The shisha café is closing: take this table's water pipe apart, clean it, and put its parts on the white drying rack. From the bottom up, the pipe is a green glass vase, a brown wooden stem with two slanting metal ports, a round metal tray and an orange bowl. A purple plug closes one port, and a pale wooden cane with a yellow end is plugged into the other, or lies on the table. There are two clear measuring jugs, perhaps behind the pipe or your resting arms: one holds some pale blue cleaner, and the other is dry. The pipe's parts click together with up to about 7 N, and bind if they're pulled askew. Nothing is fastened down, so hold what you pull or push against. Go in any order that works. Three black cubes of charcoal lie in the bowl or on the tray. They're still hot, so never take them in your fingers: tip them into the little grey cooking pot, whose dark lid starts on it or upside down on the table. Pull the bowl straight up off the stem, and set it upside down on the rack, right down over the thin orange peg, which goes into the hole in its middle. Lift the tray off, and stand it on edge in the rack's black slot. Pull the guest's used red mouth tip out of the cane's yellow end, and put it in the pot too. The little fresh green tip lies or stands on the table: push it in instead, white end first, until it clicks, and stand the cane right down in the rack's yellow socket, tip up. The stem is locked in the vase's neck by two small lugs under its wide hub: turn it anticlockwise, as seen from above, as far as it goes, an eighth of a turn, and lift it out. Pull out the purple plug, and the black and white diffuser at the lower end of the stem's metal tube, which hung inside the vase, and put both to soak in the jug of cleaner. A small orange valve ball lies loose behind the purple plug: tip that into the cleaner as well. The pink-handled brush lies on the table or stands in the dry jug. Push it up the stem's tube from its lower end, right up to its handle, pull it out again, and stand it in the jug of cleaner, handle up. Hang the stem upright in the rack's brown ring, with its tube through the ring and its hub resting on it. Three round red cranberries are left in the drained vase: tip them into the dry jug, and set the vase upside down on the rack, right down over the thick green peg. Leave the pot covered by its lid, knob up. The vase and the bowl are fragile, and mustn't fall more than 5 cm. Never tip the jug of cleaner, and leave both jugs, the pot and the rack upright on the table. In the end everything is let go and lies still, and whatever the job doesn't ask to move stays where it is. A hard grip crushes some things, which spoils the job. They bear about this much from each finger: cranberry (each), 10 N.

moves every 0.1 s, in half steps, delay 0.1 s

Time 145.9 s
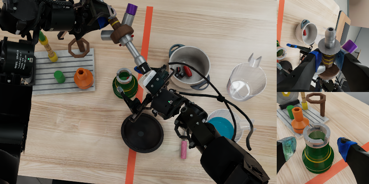C572 R494701328426529561564499577061e548653257 L487658348577556531555417513019e439648282

R533454468505508509494 L506494495
R523436473508514515494 L506494495
R513440476508510515500 L504494496
R511440477508510515492 L502496498
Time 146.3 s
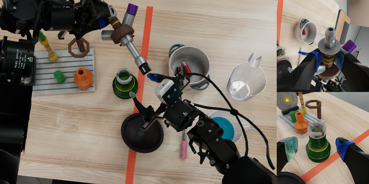C572 R499691322429521567569502573056e557651247 L487657348578555530554417512019e439648282

R516434478508516515492
R515438476508514515500
R513438476508512515493
R516436478508514515494
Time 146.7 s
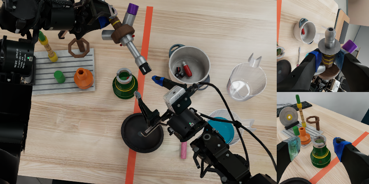C572 R502679317435510575576505565045e563649240 L487657348578555530554417512019e439648282

R514440478508512515500
R509464487505508509500
R509472491505506507500
R509470491505508507500
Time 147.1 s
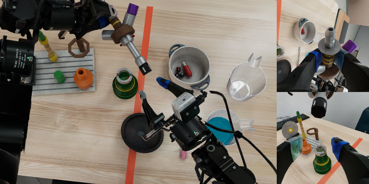C572 R504670314439501580579509560043e565646235 L487657348578555530554417512019e439648282

R511472489503508506500
R507476491503504506500
R507480493503504506500e500498484
R507484495502504504500e498500484
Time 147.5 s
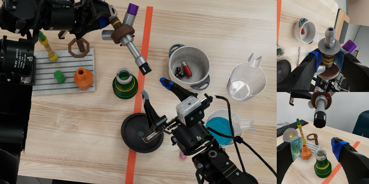C572 R506665313443497582582511557043e567645232 L487657348578555530554417512019e439648282

R505486493500504504500
R504486496
R504488496502504502500
R506490497
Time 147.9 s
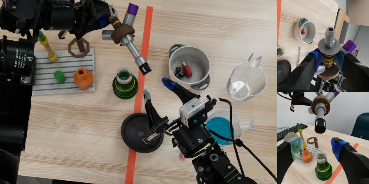C572 R507662312445495584583512555043e567645230 L487657348578555530554417512019e439648282

R502496498
hold
hold
hold
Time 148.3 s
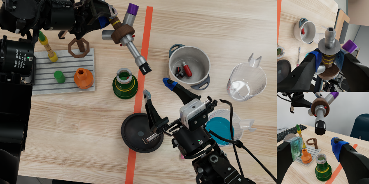C572 R507662311446494584583512555043e566646231 L487657348578555530554417512019e439648282

R492502515502498504500
R481502530507496507500
R478502535507496505500
R481500530
R483500524
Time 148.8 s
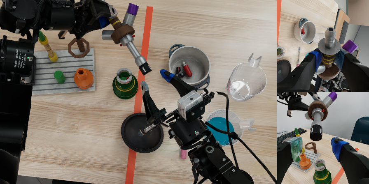C572 R505662318446490583582513555043e563648234 L487657348578555530554417512019e439648282

R484500520
R489502509498500500465
R494502503498500500465
R496502498500498500479
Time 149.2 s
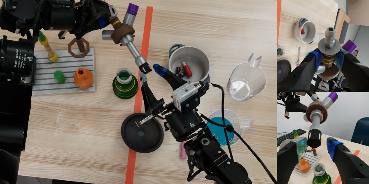C572 R503662320445490583582513556020e562650236 L487657348578555530554417512019e439648282

R498502500500500500488
R498500500500500500488
R496500500500500500488
R500498502498500498490
R504496504494500497490
R509500493494500497490
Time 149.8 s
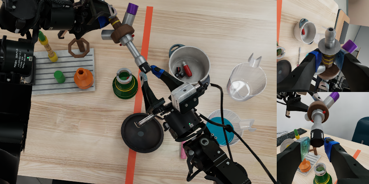C572 R502662320445493583582514555020e562650236 L487657348578555530554417512019e439648282

R510502483 L504500498
R510504483
R509506487
R509508489 L496502504
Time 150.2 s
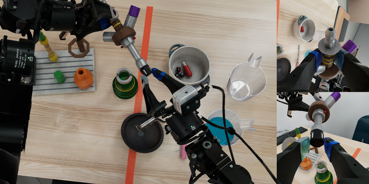C572 R503661318445493583582513556020e563648234 L488657346579554527553416512019e439648282

R511508487 L495500507
R510510485 L495500507
R510504485
R507500491
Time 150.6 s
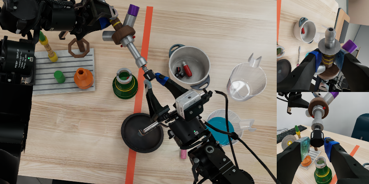C572 R505663315445494583582513555020e564647233 L488657347578555529554417512019e439648282

R504500496
R502496500
hold
hold
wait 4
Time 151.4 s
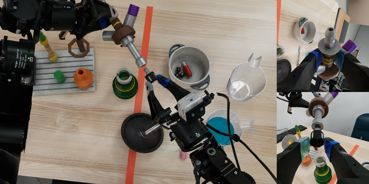C572 R506663315445494583582513555020e566646231 L488657347578555529554417512019e439648282

R510504483
R520506467498500500490
R533520468485498490490
R540524479478498480490
R541522487475496475490
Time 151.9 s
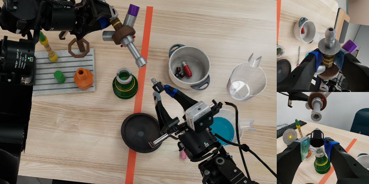C572 R512666310445504583583512555020e570640229 L488657347578555529554417512019e439648282

R535520490475494475490
R535520492475496475490 L512518484507500495490
R535524492473496475490 L527536471517502492490
R531518492477496478490 L537558453517504490490
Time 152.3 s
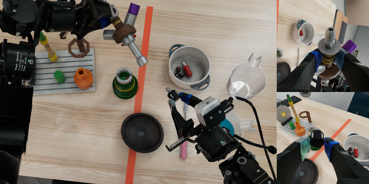C572 R520672307446532578583508555020e576631228 L490658346580550533552414505019e440651278

R528514495482496482490 L541564451517504490490
R523514493482498484490 L539560451519504490490e534544430
R516508498489498491490 L524540467509504493490e531528452
R514506498491498491490 L525540469509502491490
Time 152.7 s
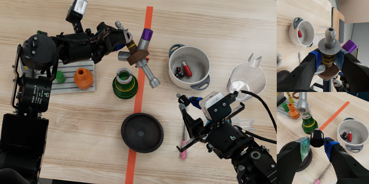C572 R524675306448546572583506556020e578626229 L497669337584541535546411494019e444659267

R520512496486498485490 L528544467517502492490
R526514495484498484490 L538564449515504492490
R516508498489498489490 L530552460509504495490
R518510498489500489490 L532550460511506493490
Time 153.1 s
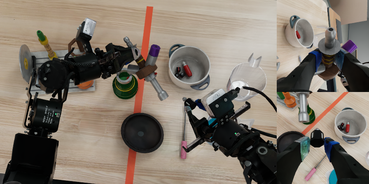C572 R528677305452557566583503556020e579624230 L502677332586532539541411483019e448662258

R524514497484498486490 L536550460519504492490
R528516497484498484490 L542560447517506490490
R520510500491500489490 L531550456507506493490e491504477
R523516493482498486490 L514526478e481500494
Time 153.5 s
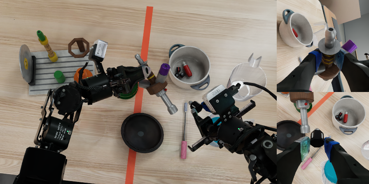C572 R532680304457568560582501557020e579623231 L508685325589521541535411471019e449663253

R531524488473496479490 L503508492
R537526492473498475490 L502502496
R537526492473498477490 L504502498
R535526492473496477490 L504500498
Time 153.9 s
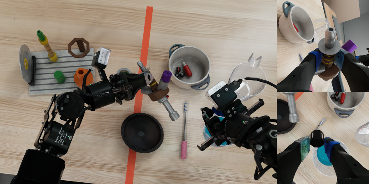C572 R540685301469584544581498559020e579624233 L508686325589522540535411470019e447663252

R540526493473496475490 L504500498
R539526491473496475490 L504500498
R539526491473496475490 Le488498501
R535534492475496475490 Le486498502
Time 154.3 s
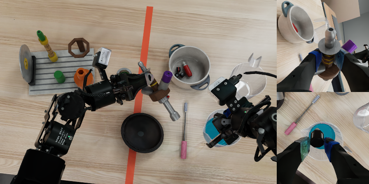C572 R548690299484595525579496562020e578628238 L508685325589521540534411470019e447663253

R534542494475496477490 L500504498
R517552494484498488490
R504558498494500497490
R496558496e478536505
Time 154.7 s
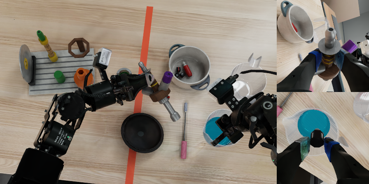C572 R552699300494598516577494563020e575633242 L508686324589521540535411470019e446663253

R496558496e478536505
R496554500
R498552502
R498544500
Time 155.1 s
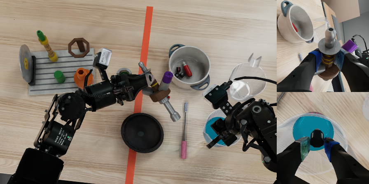C572 R552710300494599515577495563020e571639243 L508686324589521540535411470019e446663253

R496536498
R498520498498500498514
R496508498498498500510
R498502498498498500507
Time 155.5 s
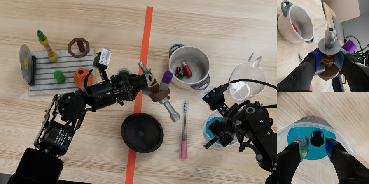C572 R551714300494599515577495563030e569641244 L508686324589521540535411470019e446663253

hold
hold
R498504498
R502478502502500500500
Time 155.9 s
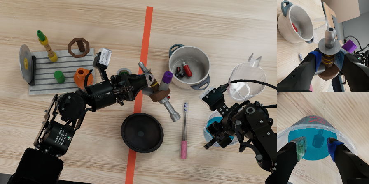C572 R551714299494599514577496563030e570640244 L508686324589521540535411470019e446663253

R504450504502502500500
R504434504
R506432503
R502428502
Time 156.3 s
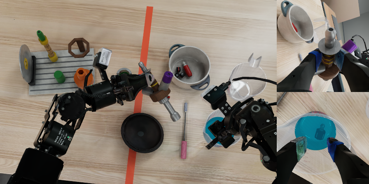C572 R551704298493599513577497564030e572637243 L508686324589521540535411470019e446663253

R502424502
R480434516505512507500
R457444529506522515500
R462464522504516514500
